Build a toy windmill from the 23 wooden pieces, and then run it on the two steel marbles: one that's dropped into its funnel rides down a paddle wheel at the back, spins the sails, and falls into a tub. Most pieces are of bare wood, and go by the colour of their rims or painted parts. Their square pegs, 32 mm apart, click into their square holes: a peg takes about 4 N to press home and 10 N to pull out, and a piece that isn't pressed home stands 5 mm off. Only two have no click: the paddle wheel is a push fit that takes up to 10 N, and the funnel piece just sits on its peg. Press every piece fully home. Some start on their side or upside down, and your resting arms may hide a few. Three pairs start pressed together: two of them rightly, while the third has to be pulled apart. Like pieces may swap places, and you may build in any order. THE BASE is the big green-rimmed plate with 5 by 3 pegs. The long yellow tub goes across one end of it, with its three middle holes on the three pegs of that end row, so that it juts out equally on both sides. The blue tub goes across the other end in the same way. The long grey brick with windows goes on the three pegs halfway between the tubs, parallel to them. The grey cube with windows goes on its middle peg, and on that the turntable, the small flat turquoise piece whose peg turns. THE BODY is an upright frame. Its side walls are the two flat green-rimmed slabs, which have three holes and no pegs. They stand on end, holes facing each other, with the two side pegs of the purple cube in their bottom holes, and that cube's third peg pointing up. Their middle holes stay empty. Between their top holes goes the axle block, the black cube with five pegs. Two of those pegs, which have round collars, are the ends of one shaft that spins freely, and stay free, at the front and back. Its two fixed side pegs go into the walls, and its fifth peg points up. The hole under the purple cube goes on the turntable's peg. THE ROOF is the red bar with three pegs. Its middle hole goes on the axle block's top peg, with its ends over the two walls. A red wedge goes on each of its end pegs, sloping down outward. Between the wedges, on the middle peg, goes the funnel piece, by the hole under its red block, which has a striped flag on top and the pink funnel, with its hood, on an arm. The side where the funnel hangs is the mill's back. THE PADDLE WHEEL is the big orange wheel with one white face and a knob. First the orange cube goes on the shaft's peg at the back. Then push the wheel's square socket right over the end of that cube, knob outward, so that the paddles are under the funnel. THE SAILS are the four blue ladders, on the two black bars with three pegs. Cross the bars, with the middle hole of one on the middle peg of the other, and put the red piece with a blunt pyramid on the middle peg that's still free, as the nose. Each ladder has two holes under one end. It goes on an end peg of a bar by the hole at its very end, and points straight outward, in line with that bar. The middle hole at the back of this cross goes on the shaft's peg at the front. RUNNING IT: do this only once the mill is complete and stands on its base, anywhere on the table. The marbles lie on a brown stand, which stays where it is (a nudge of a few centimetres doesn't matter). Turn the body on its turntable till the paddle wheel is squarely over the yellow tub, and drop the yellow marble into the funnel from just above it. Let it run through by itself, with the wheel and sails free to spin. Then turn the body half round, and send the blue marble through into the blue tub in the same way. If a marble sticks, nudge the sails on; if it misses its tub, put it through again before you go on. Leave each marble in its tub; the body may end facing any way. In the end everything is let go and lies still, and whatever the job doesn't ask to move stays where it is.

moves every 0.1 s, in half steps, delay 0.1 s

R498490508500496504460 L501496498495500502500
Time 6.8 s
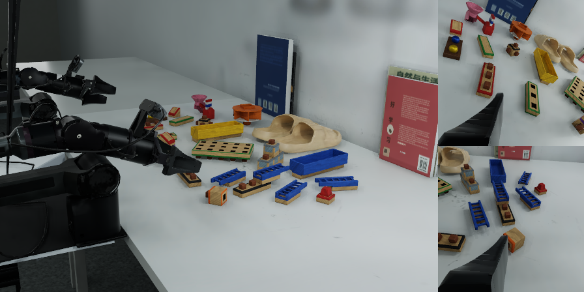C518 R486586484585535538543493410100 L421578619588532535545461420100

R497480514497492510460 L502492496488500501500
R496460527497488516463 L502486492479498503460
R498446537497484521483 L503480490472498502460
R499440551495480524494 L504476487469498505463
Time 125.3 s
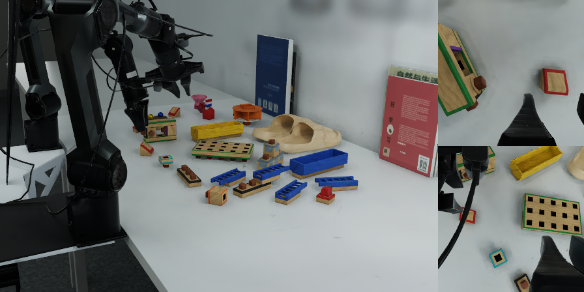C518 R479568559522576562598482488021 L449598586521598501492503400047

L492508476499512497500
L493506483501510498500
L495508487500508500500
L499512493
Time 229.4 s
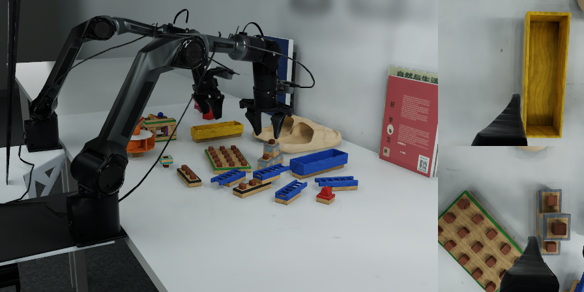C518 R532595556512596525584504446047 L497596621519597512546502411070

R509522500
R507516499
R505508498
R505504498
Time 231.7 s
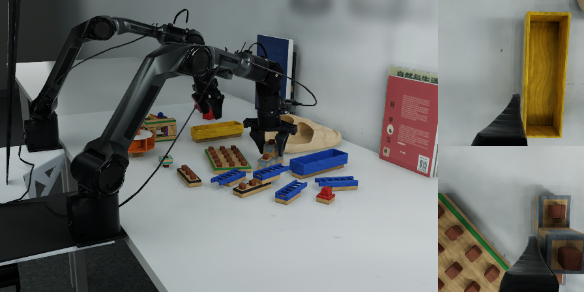C518 R535607557513596524585501447047 L497596621519597512546502411070

R496510507
R497506505
R497502505
R496502504500500500460
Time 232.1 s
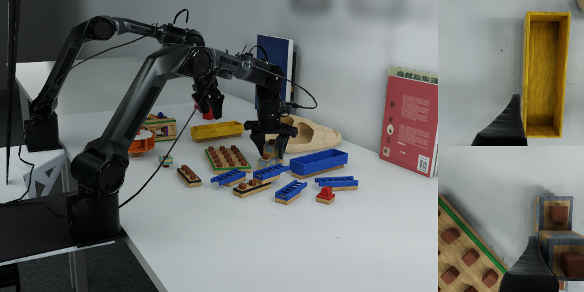C518 R536608558514596524585501448047 L497596621519597512546502411070

R495502506500500500460
R496500504500500500467
R498502504500500500470
R498502504500500500470
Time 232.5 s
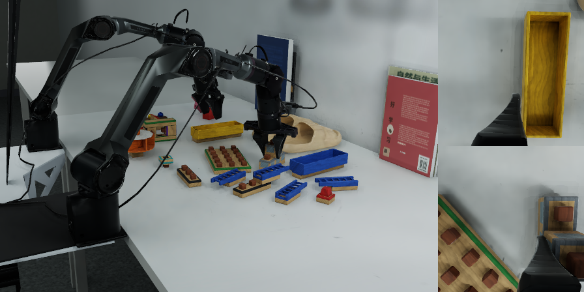C518 R536608558514596524585501448031 L497596621519597512546502411070

R498500504500500500470
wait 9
R498484499500502500490
R496468500500504500490
R482450500499514502490
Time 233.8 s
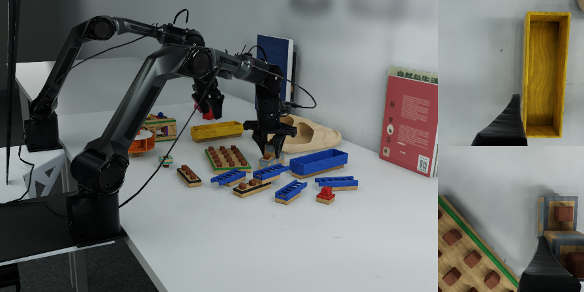C518 R535608558513596524585501447031 L497596621519597512546502411070

R474434503500524500490
R463422502501534498490
R455414505502542496490
R450428502501546498490
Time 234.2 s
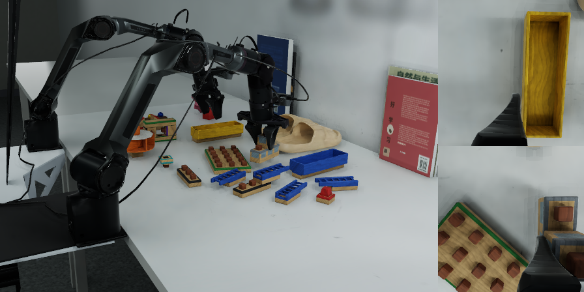C518 R529600561516596521575501434031 L497596621519597512546502411070

R447446499500548500490
R446468496499550502490
R449478495500550500490
R448484497500550500490
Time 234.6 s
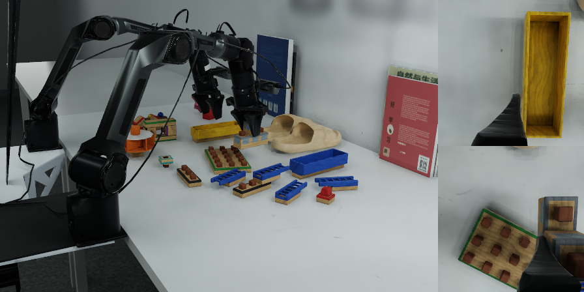C518 R519595563520597515555502417031 L497596621519597512546502411070

R450484498501550498490
R451484496501548498490
R456486494501544498490
R470486492501534498490
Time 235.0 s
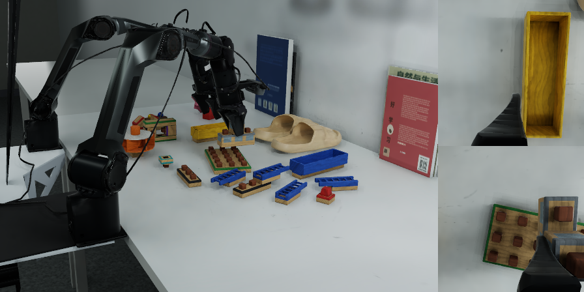C518 R509595565524597510532502405031 L497596621519597512546502411070

R480494490501526498490
R487498489499518497490
R493502488499516497490
R496500489500512496490
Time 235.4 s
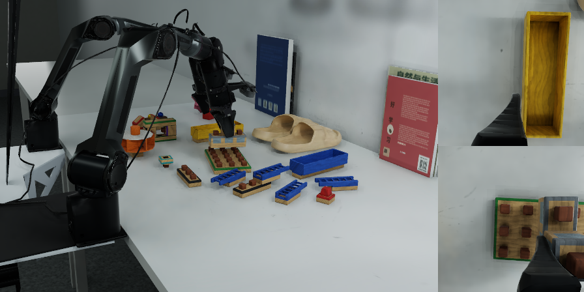C518 R505597565524597506520502402031 L497596621519597512546502411069

R500502491500508496490
R504502493
R507504495
R508504493
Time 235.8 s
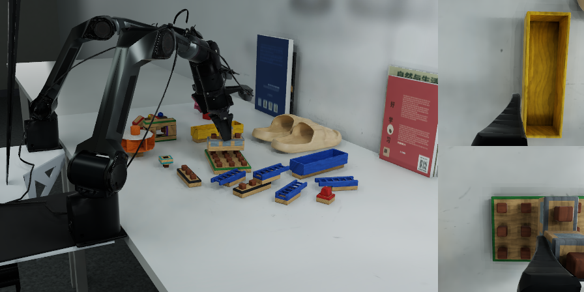C518 R504599564525597505516501401031 L497596621519597512546502411069

R508500493
R508496493
R508494493
R508494493
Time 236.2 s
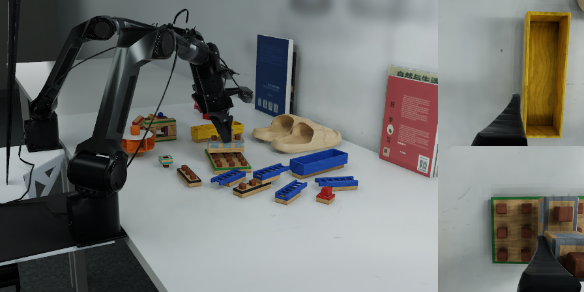C518 R504600564526596506516502401031 L497596621519597512546502411069

R508492493
R506492492
R505494494
R504494496
R503492499
R502492501
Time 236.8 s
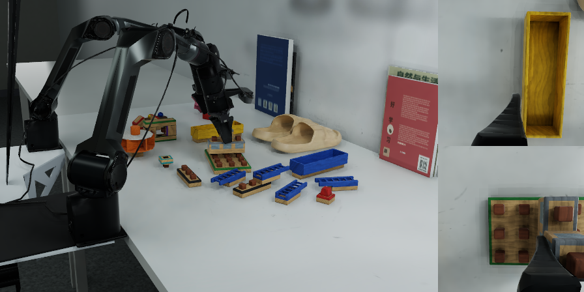C518 R505600564526596505517501401031 L497596621519597512546502411069

R500494500
R500496500
hold
hold
